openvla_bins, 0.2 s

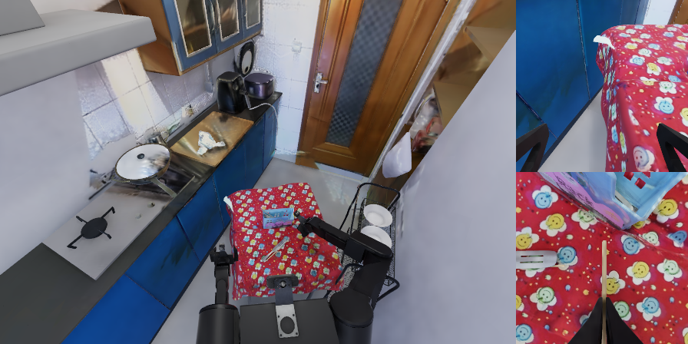R 251 342 1275, -25 41 88, 76 -48 44, 3. L -185 426 1206, -8 -38 92, 100 -7 5, 99. Camera 1253, -1 -70 -71

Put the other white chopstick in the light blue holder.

127 128 128 128 128 128 0 128 128 128 128 128 128 253
